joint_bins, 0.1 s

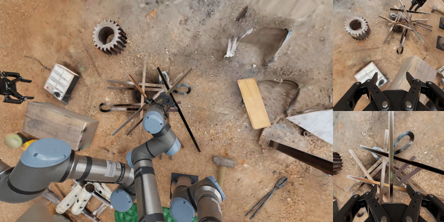R joints -55 -96 -129 -28 90 76, 487 23 123, 25 17 -95, -63 -72 -29, 88. L joints -32 -130 -40 -116 79 127, 519 628 311, 1 -35 -94, -93 -36 12, 87. Camera 464 -166 956, -1 16 -99, 6 -98 -16

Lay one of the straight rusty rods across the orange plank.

128 128 128 128 128 128 255 128 128 128 128 128 128 254
